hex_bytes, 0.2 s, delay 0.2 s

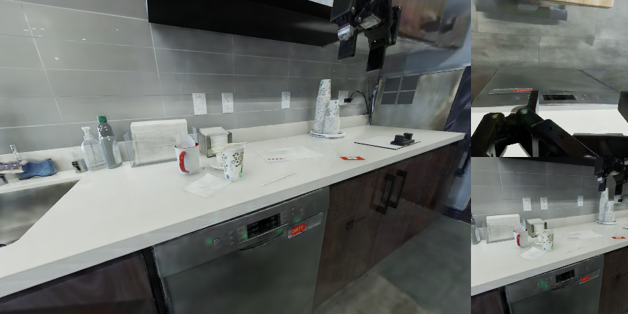R 209 -53 304, -10 98 -16, -88 -16 -45, 82. Camera 252, -1 31 95, 100 4 0

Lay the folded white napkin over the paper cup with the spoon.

61194D87079D76B9AD2A6
